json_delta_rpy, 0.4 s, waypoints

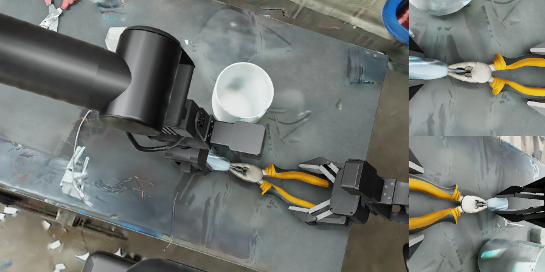R 349 -135 16, -2 74 -67, 100 2 0, 73. L 345 42 22, 3 -34 -94, -100 -9 0, 26. Camera 148 50 860, 27 1 -96, 31 -95 8

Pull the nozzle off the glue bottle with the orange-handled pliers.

{"right": {"position": {"x": 0.3, "y": -1.6, "z": 4.9}, "rotation": {"roll": 0.0, "pitch": 0.0, "yaw": -0.2}, "grip": 0.29}, "left": {"position": {"x": -0.9, "y": 0.0, "z": 5.1}, "rotation": {"roll": -0.1, "pitch": 0.2, "yaw": 0.0}, "grip": 0.00}}
